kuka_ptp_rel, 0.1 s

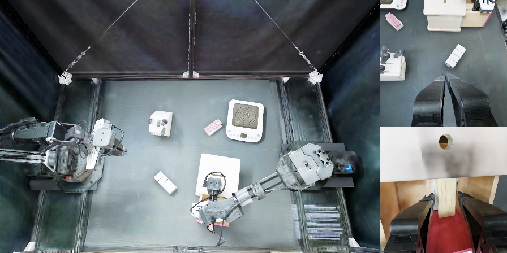R joints 24 28 -6 0 84 120, -178 -94 57, 12 -26 -96, -11 -96 25, 30. L joints 4 -51 42 -8 54 11, -3 220 268, -7 -70 -71, -100 9 0, 0. Camera -214 21 1057, 35 -1 -94, -1 -100 1

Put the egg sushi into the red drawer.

R: PTP_REL {A1 -0.44, A2 -0.70, A3 -2.58, A4 -0.07, A5 3.24, A6 -0.30}
R: GRIP(29.0)
